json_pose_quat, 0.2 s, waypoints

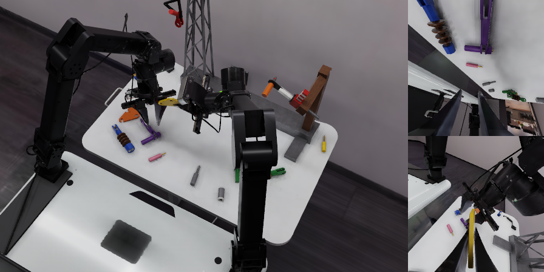R 298 60 202, -17 90 -40, 92 29 27, 6. L 260 131 113, -39 -31 -87, 84 -51 -20, 30. Camera -399 -397 1233, 51 27 -82, 48 -88 0
{"right": {"position": [0.298, 0.060, 0.202], "rotation": [0.365, -0.431, -0.716, -0.410], "gripper": 0.006}, "left": {"position": [0.260, 0.131, 0.113], "rotation": [0.034, 0.830, 0.494, -0.257], "gripper": 0.030}}

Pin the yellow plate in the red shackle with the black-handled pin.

{"right": {"position": [0.325, 0.071, 0.221], "rotation": [0.363, -0.464, -0.691, -0.419], "gripper": 0.000}, "left": {"position": [0.271, 0.140, 0.106], "rotation": [0.050, 0.857, 0.464, -0.218]}}
